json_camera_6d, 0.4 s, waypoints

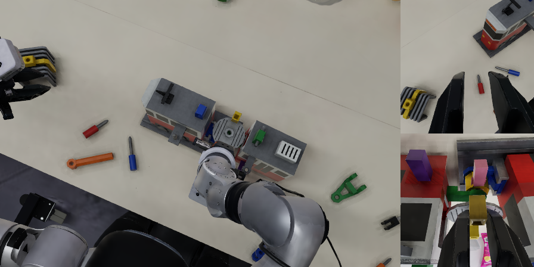R 45 28 868, 15 -26 95, -91 -41 3, 14. L -267 -86 735, 65 -16 74, 47 85 -23, 23. Camera 946, 0 -25 -97
{"right": {"position": [0.045, 0.028, 0.868], "rotation": [-0.386, 0.873, 0.299, -0.911, -0.412, 0.029], "gripper": 0.014}, "left": {"position": [-0.267, -0.086, 0.735], "rotation": [0.597, -0.497, -0.630, 0.472, 0.853, -0.225], "gripper": 0.023}}

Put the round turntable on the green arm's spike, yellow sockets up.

{"right": {"position": [0.043, 0.027, 0.868], "rotation": [-0.385, 0.873, 0.299, -0.912, -0.409, 0.020], "gripper": 0.000}, "left": {"position": [-0.266, -0.086, 0.736], "rotation": [0.605, -0.496, -0.623, 0.474, 0.853, -0.219], "gripper": 0.023}}
